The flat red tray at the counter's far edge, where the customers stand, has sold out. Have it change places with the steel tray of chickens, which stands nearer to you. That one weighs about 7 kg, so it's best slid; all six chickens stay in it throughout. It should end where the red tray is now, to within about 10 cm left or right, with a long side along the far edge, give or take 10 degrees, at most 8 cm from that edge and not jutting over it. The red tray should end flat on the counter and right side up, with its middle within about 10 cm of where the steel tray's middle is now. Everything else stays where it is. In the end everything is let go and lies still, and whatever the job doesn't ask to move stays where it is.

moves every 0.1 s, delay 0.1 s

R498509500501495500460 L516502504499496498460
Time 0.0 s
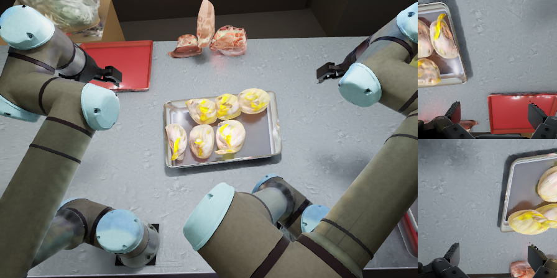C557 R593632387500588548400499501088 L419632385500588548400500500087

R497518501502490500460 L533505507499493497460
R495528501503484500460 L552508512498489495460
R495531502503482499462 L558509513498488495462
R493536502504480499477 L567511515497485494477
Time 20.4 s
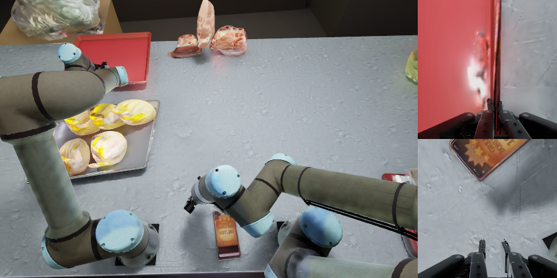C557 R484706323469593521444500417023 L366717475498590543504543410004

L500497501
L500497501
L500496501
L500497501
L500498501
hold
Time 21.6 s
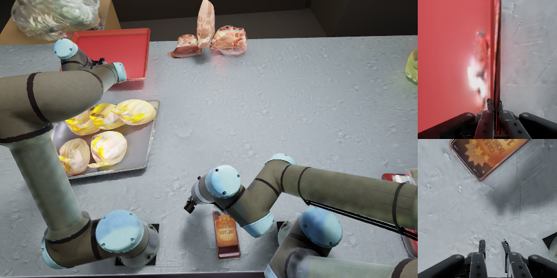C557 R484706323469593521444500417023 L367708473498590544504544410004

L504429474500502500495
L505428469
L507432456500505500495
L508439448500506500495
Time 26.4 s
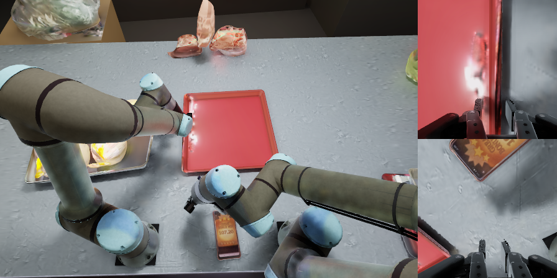C557 R484706323469593521444500417023 L471729411531595501405531497035

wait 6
L496486500
L491472500
L484453497501500501500
L481447493
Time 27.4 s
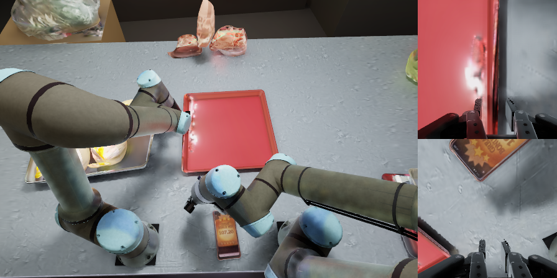C557 R484706323469593521444500417023 L469723410531595501405531497035

L473444480503498505500
L468446469505497508500
L464449458506496512500
L464451456506497512500
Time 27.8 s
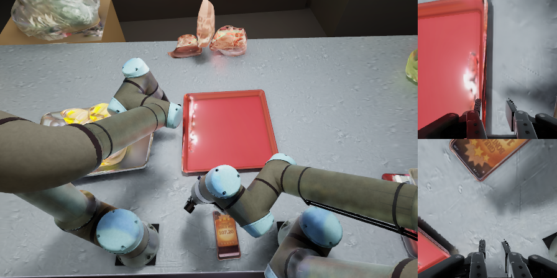C557 R484706323469593521444500417023 L457702400522597506403522495035

L461454455506497512490
L457457456507497511490
L451464457507496509491
L446470458506497508500
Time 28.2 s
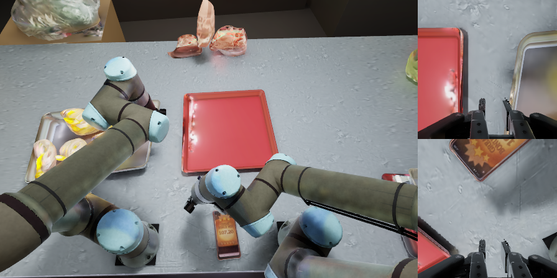C557 R484706323469593521444500417023 L442686383507599514401508492024

L440478461506497506500
L436484464506498505500
L433491467506498504500
L432496469505498503500
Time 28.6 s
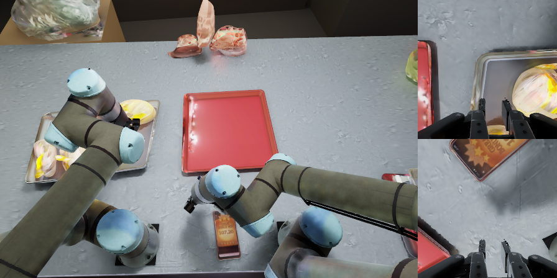C557 R484706323469593521444500417023 L420680369499598521401501489024

R489500506500504501500 L430501472504498502500
R478501513499507502500 L430504474504499500500
R466502520499510503500 L430506475505500500500
R463503523498511503500 L430507474505499500500
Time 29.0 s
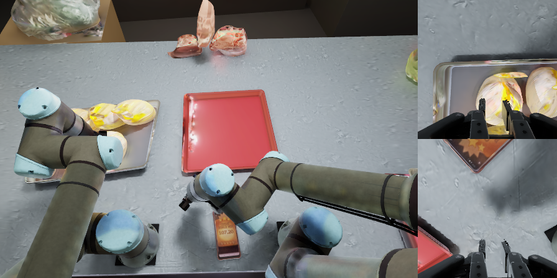C557 R477707327469592522438498421023 L394681358497596527401500488024

R457503526498513504500 L431511475505499501500
R455503528498514504500 L432515476505499500500
R453503528499515504500 L434523477506499500500
R454503528498514504500 L435527477506499500500
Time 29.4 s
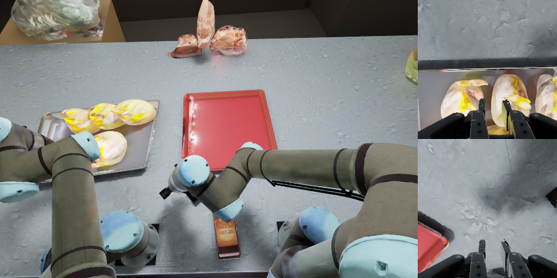C557 R461708336469592525426493433023 L369686348496594533401500487024

R453503528498514504500 L438535479507499501500
R454504529498514504500 L441539480507500501500
R457504526499514503500 L449541483507499501500
R461503524499512503500 L456540485506500500500
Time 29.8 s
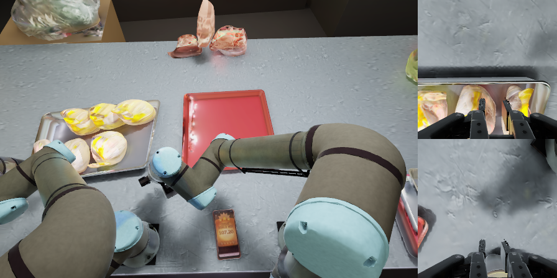C557 R444710346469591529416488448023 L348699340494591541401500486024

R469502519499510503500 L467534490505499500500
R474502516499508503500 L472530492505500500500
R486502508499505501500 L484515497503500501500
R493500503 L493506498
